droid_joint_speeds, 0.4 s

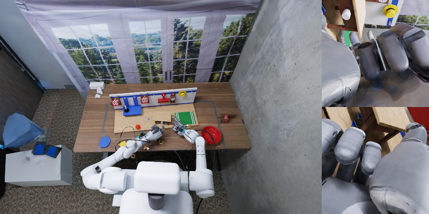R joints -57 -9 1 -106 83 -51 -46, 567 -107 82, 64 77 0, 2 -2 100, 66, tips -64 -120 245, -62 -199 245, -21 -128 155, -1 -126 152, 16 -134 143. L joints 50 50 48 -109 118 9 14, 493 5 88, 92 -4 -40, 21 -80 56, 42, tips -75 147 217, -75 200 217, -33 154 119, -11 157 116, 4 170 108. Camera -157 -15 1381, 55 0 -83, 1 -100 0

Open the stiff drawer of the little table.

[0.00, 0.00, 0.00, 0.00, 0.00, 0.00, 0.00, 0.32, 0.000, 0.000, 0.000, 0.000, 0.000, 0.000, 0.000, 0.000, 0.000, 0.000, 0.000, 0.000, 0.000, 0.000, 0.000, -0.19, -0.03, 0.07, 0.19, 0.18, -0.06, 0.27, 0.56, 0.000, 0.000, 0.000, 0.000, 0.000, 0.000, 0.000, 0.000, 0.000, 0.000, 0.000, 0.000, 0.000, 0.000, 0.000]
